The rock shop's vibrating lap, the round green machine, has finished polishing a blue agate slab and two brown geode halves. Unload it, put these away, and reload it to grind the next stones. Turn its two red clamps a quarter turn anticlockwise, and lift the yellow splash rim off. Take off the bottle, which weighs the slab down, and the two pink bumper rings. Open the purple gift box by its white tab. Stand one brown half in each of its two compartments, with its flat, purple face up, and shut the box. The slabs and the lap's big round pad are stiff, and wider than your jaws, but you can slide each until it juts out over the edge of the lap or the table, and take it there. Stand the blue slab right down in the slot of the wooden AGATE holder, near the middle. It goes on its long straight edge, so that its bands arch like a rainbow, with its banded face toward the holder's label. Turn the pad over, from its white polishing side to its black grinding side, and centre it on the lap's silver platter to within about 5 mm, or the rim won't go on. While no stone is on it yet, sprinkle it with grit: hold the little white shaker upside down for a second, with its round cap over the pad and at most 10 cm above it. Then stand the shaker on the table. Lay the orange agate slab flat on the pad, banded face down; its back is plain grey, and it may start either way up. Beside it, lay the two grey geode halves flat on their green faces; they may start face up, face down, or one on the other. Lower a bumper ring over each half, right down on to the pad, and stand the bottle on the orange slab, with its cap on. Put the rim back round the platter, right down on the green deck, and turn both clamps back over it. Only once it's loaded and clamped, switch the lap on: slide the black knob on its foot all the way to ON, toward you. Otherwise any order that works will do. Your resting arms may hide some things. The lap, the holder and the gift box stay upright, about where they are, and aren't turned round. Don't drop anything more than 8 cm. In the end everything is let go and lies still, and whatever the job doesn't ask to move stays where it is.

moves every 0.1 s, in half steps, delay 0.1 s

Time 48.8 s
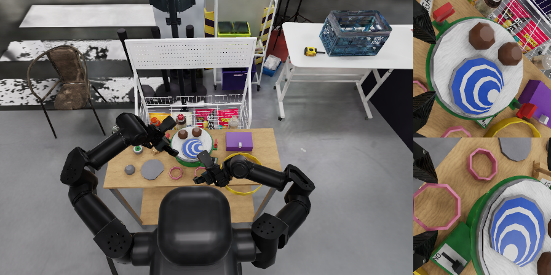C557 R497805389466584543579501561068e595747340 L464783416537588528560500420070e390718343

R504550498 L512482567502498496500e537474526
R502534500 L503486550
R500524500 L502498540
R500520500 L508504541
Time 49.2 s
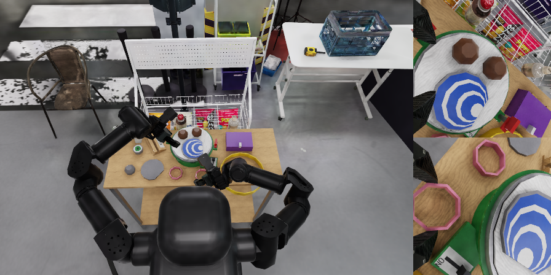C557 R497813389466584543580501561068e595750338 L466780427539587530561500421070e396715347

R502520498 L508504537
R502516500 L502504530502498498500
R502512502 L503502524
R500510500 L503506518
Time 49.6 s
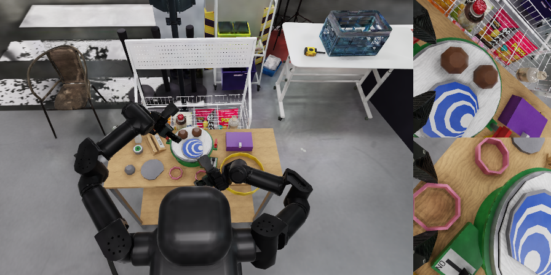C557 R497816389466584543580501561068e595751338 L467781434539587531561500421070e401714350

R500508500 L505508516
R500508500 L503506516
R500508500 L503504516
R500510500 L503502516
